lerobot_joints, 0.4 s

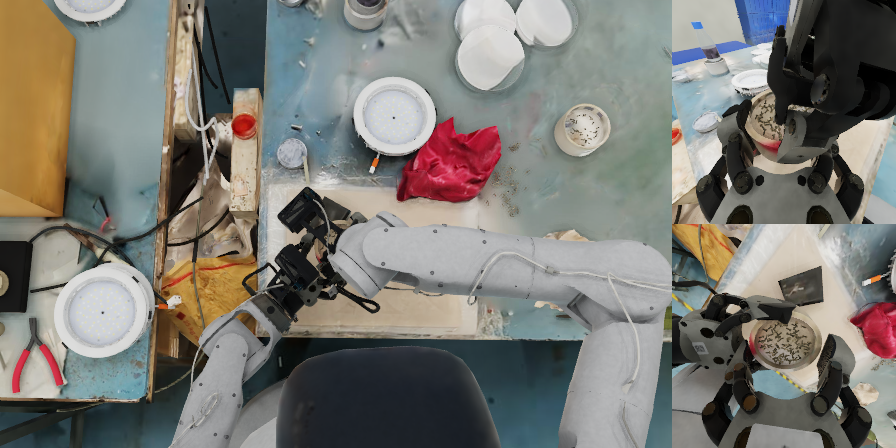R joints -5 -66 -2 -106 -13 39 73, 360 11 123, 19 18 -97, 71 -70 1, 96. L joints 104 -82 -73 -107 93 -28 5, 363 11 115, 69 -72 -8, -72 -69 0, 74. Camera 196 24 1219, 18 0 -98, -2 -100 0
{"right_j1.pos": -5.0, "right_j2.pos": -65.8, "right_j3.pos": -2.2, "right_j4.pos": -106.4, "right_j5.pos": -13.2, "right_j6.pos": 39.1, "right_j7.pos": 72.5, "right_grip.pos": 80, "left_j1.pos": 104.0, "left_j2.pos": -82.4, "left_j3.pos": -73.1, "left_j4.pos": -107.2, "left_j5.pos": 93.2, "left_j6.pos": -28.3, "left_j7.pos": 5.0, "left_grip.pos": 61}

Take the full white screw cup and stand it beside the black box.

{"right_j1.pos": -7.2, "right_j2.pos": -60.0, "right_j3.pos": 5.9, "right_j4.pos": -104.2, "right_j5.pos": -3.7, "right_j6.pos": 29.4, "right_j7.pos": 72.0, "right_grip.pos": 80, "left_j1.pos": 104.0, "left_j2.pos": -82.5, "left_j3.pos": -73.1, "left_j4.pos": -107.2, "left_j5.pos": 93.2, "left_j6.pos": -28.3, "left_j7.pos": 5.0, "left_grip.pos": 28}
